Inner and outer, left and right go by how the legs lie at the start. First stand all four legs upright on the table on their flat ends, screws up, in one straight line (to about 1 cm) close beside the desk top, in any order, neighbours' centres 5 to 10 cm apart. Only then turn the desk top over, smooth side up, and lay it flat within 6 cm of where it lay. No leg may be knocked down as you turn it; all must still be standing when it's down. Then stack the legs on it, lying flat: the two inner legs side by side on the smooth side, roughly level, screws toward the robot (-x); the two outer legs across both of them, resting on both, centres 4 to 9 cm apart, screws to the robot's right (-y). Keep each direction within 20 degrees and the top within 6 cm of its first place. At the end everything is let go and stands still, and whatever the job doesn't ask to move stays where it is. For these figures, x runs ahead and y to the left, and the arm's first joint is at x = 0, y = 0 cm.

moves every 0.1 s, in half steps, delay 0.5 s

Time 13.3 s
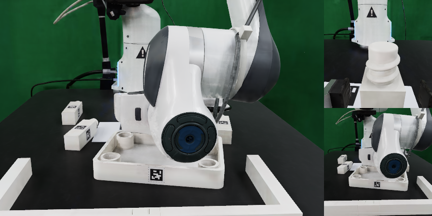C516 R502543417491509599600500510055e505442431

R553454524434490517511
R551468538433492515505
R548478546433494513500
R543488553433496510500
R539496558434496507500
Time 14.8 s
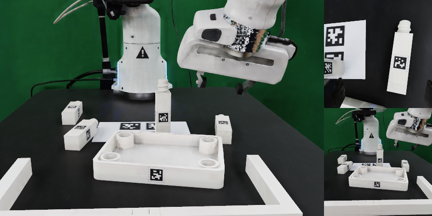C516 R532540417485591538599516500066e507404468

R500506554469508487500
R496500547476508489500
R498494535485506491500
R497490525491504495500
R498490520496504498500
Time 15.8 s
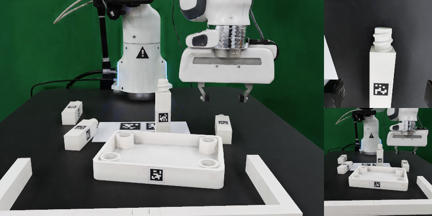C516 R535549430501600499599499490066e507401475

R495488507
R497490503
R497494500
hold
hold
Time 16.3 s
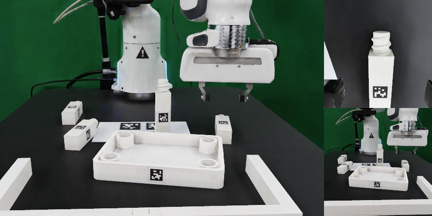C516 R536549431500600498599499488066e507401476

R502504499
R502504499
R502504499
R502504499
R502504499
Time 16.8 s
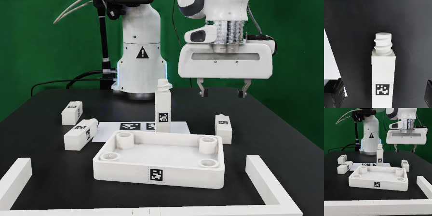C516 R535547432501600497599499488066e506400477

R502504499
R502504499
R502518499
R502530499
R503552497
R503570495498500501500
R504584492
R503592487
R504586486498502501500
R506576485
R507554487
R508536488
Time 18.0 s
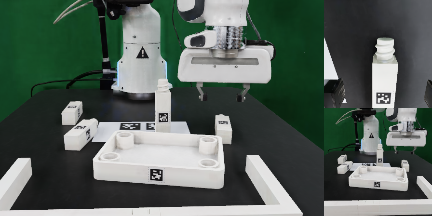C516 R535552433500600497599499489066e509403473

R507522489
R505512491
R505510491
R504510492
R502510493
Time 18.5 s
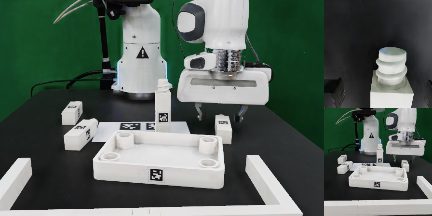C516 R535562433498600498599501490066e517410464

R501512494
R499510496
R497506497
hold
hold
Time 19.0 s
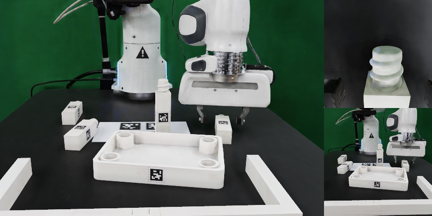C516 R536563432500600497599500488066e518411463

R500496500
R501496502
R501496502
R501496502
R500496500
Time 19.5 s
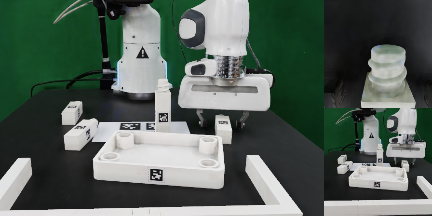C516 R535565431500600497599500488066e518413461

R500496500
R500496500
R500496500
R500496500500502500460
R500496500500500500460
R500496500500500500460
R501496502500500500468
R501496502500500500471
R501496502500500500471
R501496502500500500471
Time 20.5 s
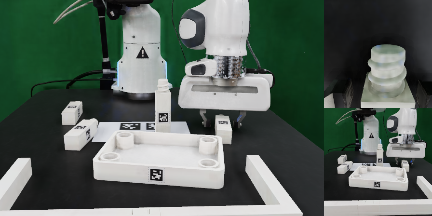C516 R535565431500600497599500488032e518413461

R501480502
R500466500
R497448503507498505490
R494436505512496508490
R489432506521492514490
R489432506528488516490
R489440499536484520490
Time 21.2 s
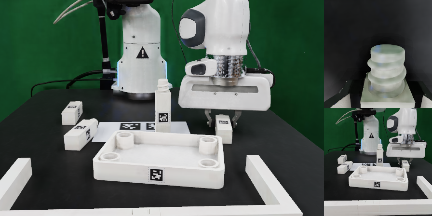C516 R536564430500600496599499488030e517411463

R488450492542482520490
R485458481545480520490
R483466475547478524490
R478470469550480524490
R476472463552480523490
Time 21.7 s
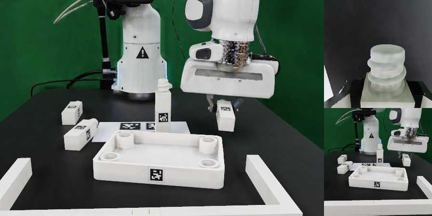C516 R536554432493599510599508493030e512405471

R471478457554482523490
R470488453557482523490
R470496450560482524490
R470504447562484522490
R469508445563486521490
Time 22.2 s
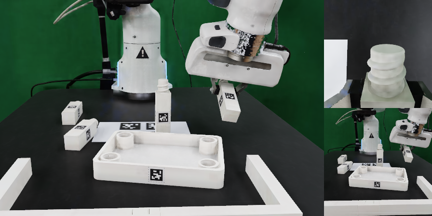C516 R536543432481590539598517509030e509403472

R467510447563488518490
R466512448564490515490
R466512451565492514490
R464516455567496513490
R465520459566498511490
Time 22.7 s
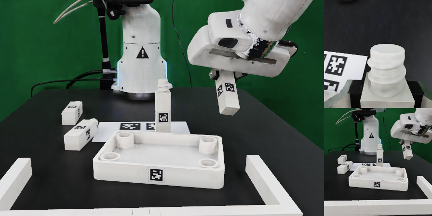C516 R533535428470568567595517525030e512409463

R462530466563500511490
R460536473559500509490
R462540482550500508490
R464540488540500509490
R473534489525498508490
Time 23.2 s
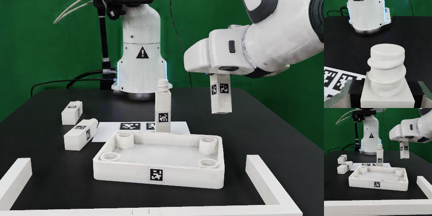C516 R529531424466534587594508533030e517423448

R477528488515498509490
R482520487506496508490
R484516487503496507490
R483514488503496507490
R481516489502496509490
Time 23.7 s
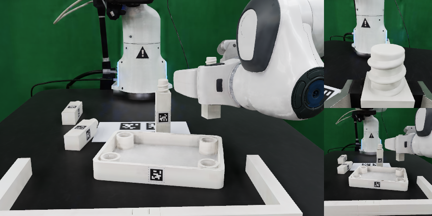C516 R525534423468507594595498532030e518437438

R480518491502496509490
R484518493502496509490
R491512495502498506490
R499506498
hold
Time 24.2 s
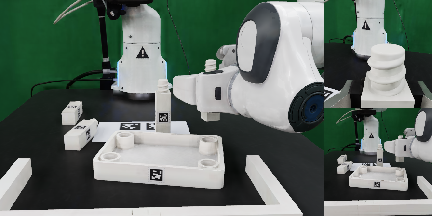C516 R525534422468505595595497532030e518440436

R503494500
R503492500
R500494500
R498494501
R497494503
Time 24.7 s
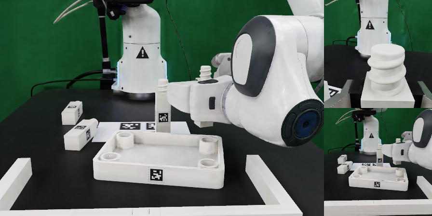C516 R522537421467502594594499533030e518443435

R498494504
R498494504
R498494504
R497504503
R497514503
R497530503
R497542503
R497550503
R497556503
R498550501
R500542497
R502532496
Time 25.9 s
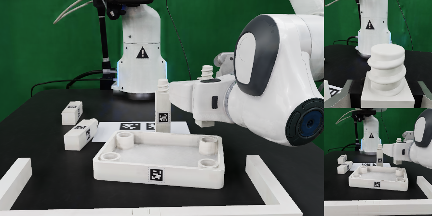C516 R523537421466503594594500534030e518444434

R502528493
R504526492497500500527
R504526492499500498527
R502524493499500498522
R502520496
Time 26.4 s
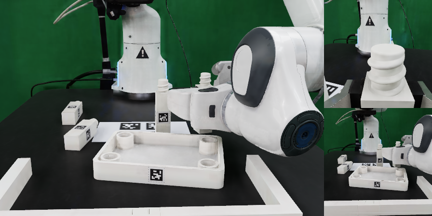C516 R522541422466502594594500534030e518446434

R502512499
R500504500
hold
R504482492
R506470485
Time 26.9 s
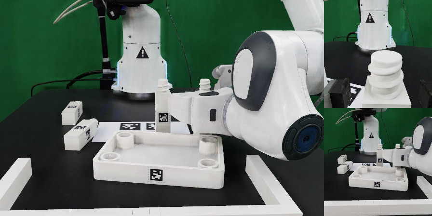C516 R523544421466503594594500534055e518447433

R506446475496502498500
R504426466493502495500
R491406463481506489500
R480392462470508485500
R461390470458510480500
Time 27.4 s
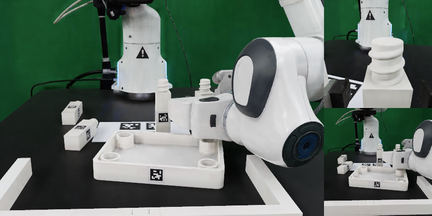C516 R523545420466504594594500534055e518448433

R442396482450512476500
R423412500444514475511
R412428515443516474511
R403448526442518475505
R398462533441518478500
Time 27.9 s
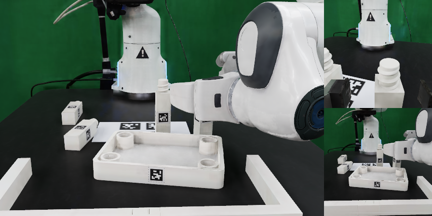C516 R523534410470517594595499531055e514440436

R395478541441520481500
R394490544441520484500
R395502551440520486500
R396510553440520489500
R400518557440520492500
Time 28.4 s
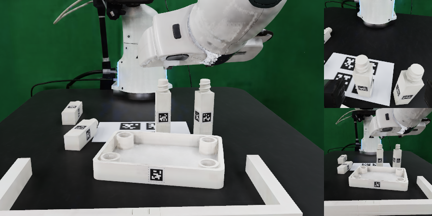C516 R509524404485553583598496520066e503418448

R404524559439520495500
R411530564442520498500
R419534565443518500500
R429536568447516501500
R437538566448514503500
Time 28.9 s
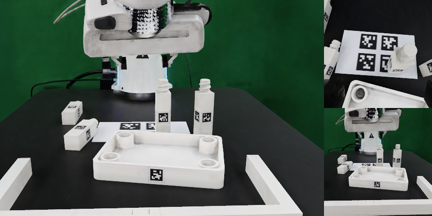C516 R489527405500582558600496507066e492404463

R449538564453512505500
R456536561455510505500
R465534559460508504500
R473532555463508504500
R479530550470508504500
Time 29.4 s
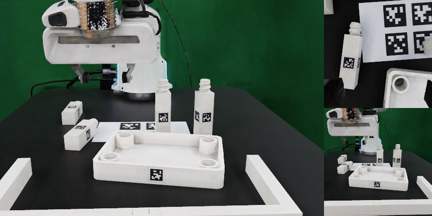C516 R471536410503597525600498494066e485399474

R482530545477506506500
R486528537484504505500
R488526533488502507500
R489518527494502505500
R490512526
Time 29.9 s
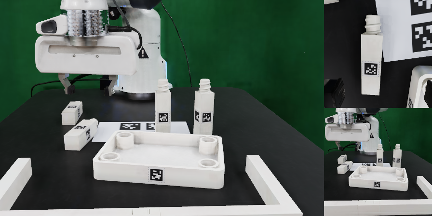C516 R463543416500600497599500487066e482399474

R492506525
R496502521
R498500520
R498500520
R498500520
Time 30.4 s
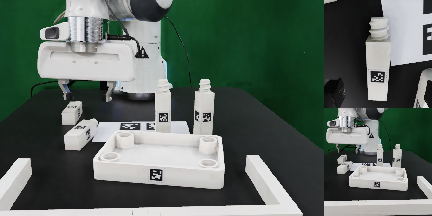C516 R462547419497599489599501485066e481400470

R498500517
R502498512
R501498504
R503496500
R502496499
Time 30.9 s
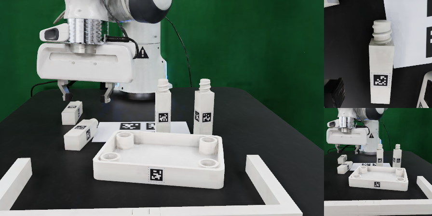C516 R461547420497599489599502484066e480401469

R502496499
R500496497
R499496498
R499496498
R499496498
R499496498
R499496498
R499506498
R499516498
R499536498499500498500
R497558503
R497580505502500496500
R501598504503500495500
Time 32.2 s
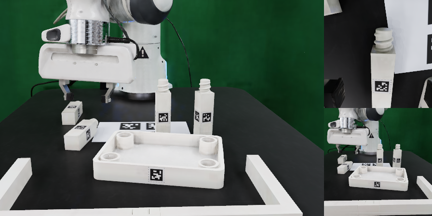C516 R461548421496599489599502485066e479401469

R504598499503498495500
R507592489502498493500
R507572484502498493500
R509552482501498494500
R507536484
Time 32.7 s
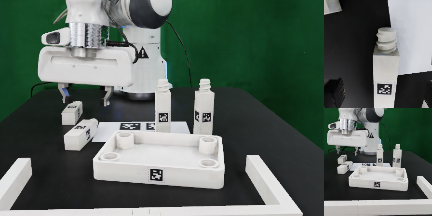C516 R460552423495599487599503484066e474404465

R507524487
R507522489
R508522491
R507522492
R505518496
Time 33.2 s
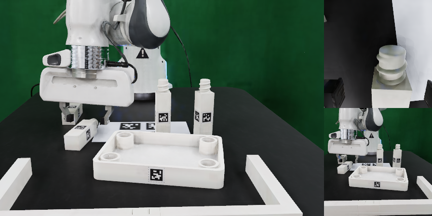C516 R460561423496599488599502484066e466412455

R503514497
R502506499
hold
R502494499
R500492500
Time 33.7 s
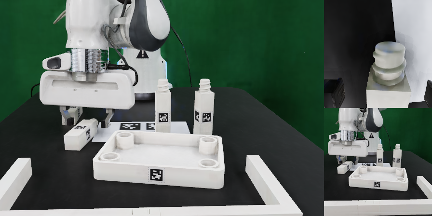C516 R461562422498599488599501486066e465413454

R501492502
R501492502
R501492502
R501494502
R501494502
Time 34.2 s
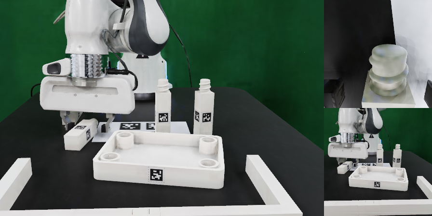C516 R461564421498599488599500485066e463415452

R501494502
R501494502500500500460
R501494502500500500460
R500494503500500500460
R500494503500500500469
R501496504502500499471
R502498506502500499471
R502498506502500499471
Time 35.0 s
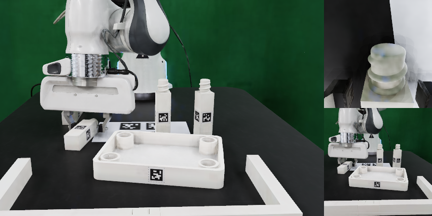C516 R461564421498599488599500485031e463415452

R502484506
R503470503
R501454502504500499490
R503442500506500498490
R503442500512500498490
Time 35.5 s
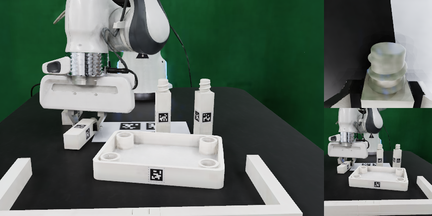C516 R461563421498599488599500485030e464414454

R503446500514502499490
R506456498519502498490
R510466497520502497490
R511470494526502494490
R507474492531500493490
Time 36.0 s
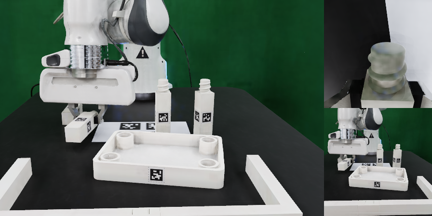C516 R461558422500600491599499485030e470409459

R502470486536500494490
R498466478541498493490
R497460474545498495490
R499456470549496494490
R502454468552496494490
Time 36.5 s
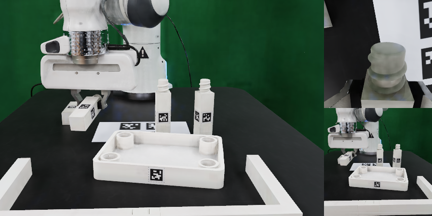C516 R465551424504600507599497485030e482402467

R504456466553494496490
R505458465557492498490
R507466464558490499490
R510478461561488500490
R513490459564486500490
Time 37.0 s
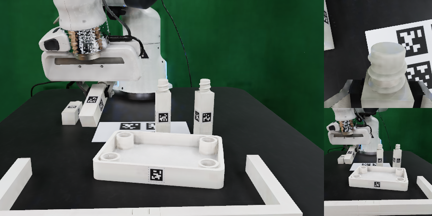C516 R468543426510592538599495485030e484400471

R516500456567484500490
R519508454568484502490
R521522452568482502490
R524532453568482502490
R526548453562482501490
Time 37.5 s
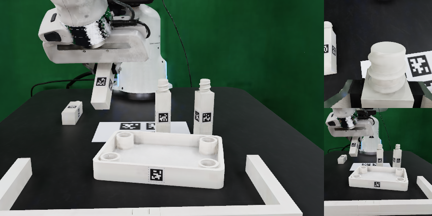C516 R473530426512571569599496487030e486403465

R525562454560482501490
R522570457550484498490
R518574462543488499490
R511566466526492497490
R505552471515494496490
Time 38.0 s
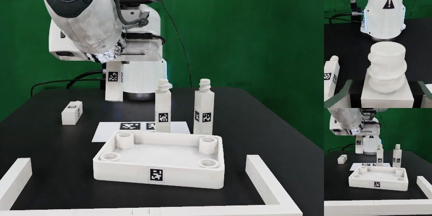C516 R478526424505537593600500494030e492415449

R500538474506496495490
R500528477503498495490
R501526479502498493490
R501528482502498493490
R500528484502498493490
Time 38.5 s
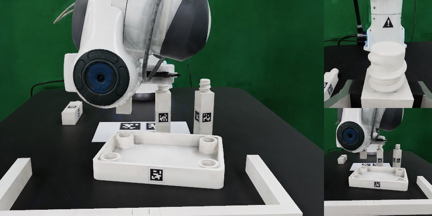C516 R482532422499513599600503501030e496429436

R500526490503498495490
R499522496
R500512500
hold
R501496502
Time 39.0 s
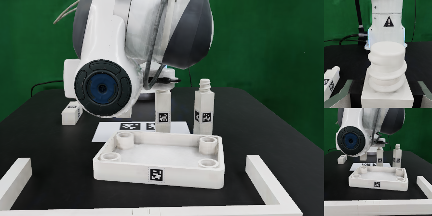C516 R481533419498513599600502502030e497433434

R500492500
R500492500
R501492502
R503494503
R505494503
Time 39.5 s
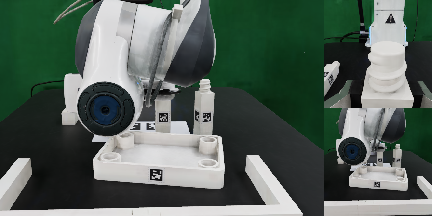C516 R481537419497511599600500503030e497437432

R505494503
R505494503
R504494505
R502496506
R502498506
R501500507
R501502507
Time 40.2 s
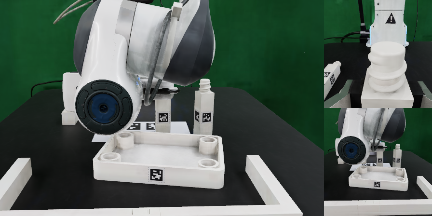C516 R481536418497511599600500503030e498436432

R501502504
hold
hold
hold
hold
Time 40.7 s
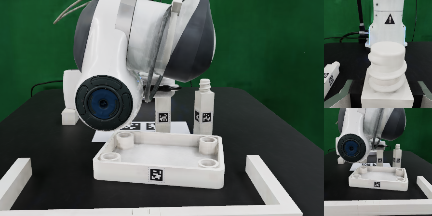C516 R481536419498511599600500502030e497436432

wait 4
R499514498
R499524498
R499536498
R499548498
R497554497
R497556497
R499546496
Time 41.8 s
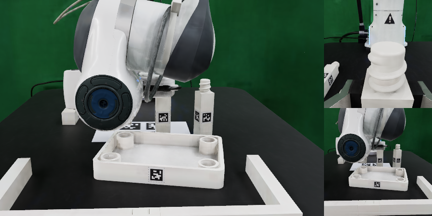C516 R481536419498512599600500502030e498436432

R498534491
R498524488
R499518486
R497518484503502500527
R497518484503502500527
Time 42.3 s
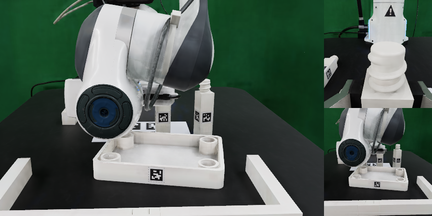C516 R481542420498514599600500502030e498437431

R497516487503502500522
R498514491
R499506496
hold
R502494499
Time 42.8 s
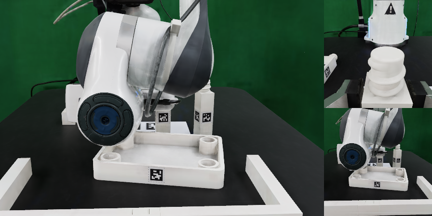C516 R482543419498514599600500502052e498439430

R502480490
R502468483
R501444482496500498500
R496422483492500496500
R487398503480502491500
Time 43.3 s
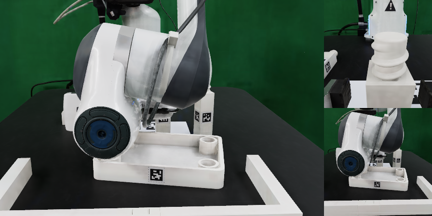C516 R481546418498512599600500502055e497442429

R476378522470504485500
R462374559457506478500
R452380590449508472500
R443412618439508469511
R440442633434508469511
